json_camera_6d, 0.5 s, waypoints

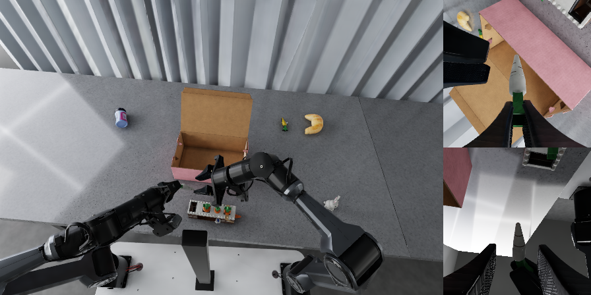R -63 111 709, -76 29 58, -4 87 -49, 36. L -134 112 697, 53 -27 81, -67 44 59, 9. Camera 834, 3 -56 -83
{"right": {"position": [-0.063, 0.111, 0.709], "rotation": [0.648, 0.400, 0.648, -0.040, 0.868, -0.495], "gripper": 0.036}, "left": {"position": [-0.134, 0.112, 0.697], "rotation": [0.517, 0.855, -0.051, -0.674, 0.443, 0.591], "gripper": 0.009}}

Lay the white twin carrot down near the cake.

{"right": {"position": [-0.065, 0.109, 0.704], "rotation": [0.640, 0.399, 0.657, -0.047, 0.874, -0.485], "gripper": 0.036}, "left": {"position": [-0.122, 0.115, 0.711], "rotation": [0.400, 0.915, 0.055, -0.757, 0.296, 0.582], "gripper": 0.000}}
